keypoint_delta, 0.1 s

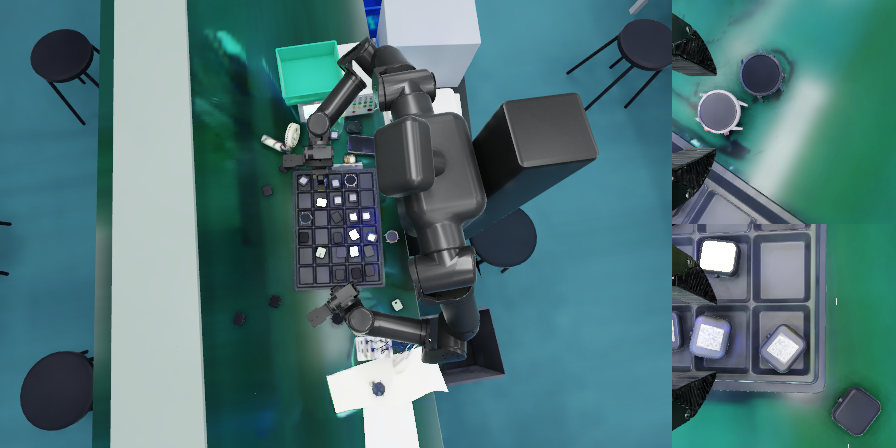R -49 1431 542, 0 100 0, -5 0 100, 61. L 33 1431 70, 1 100 0, -57 1 82, 65. Camera 1483, 1 97 24, 100 -1 0

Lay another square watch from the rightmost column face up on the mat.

R501505500500501506501501494 L500500500498500504503500496
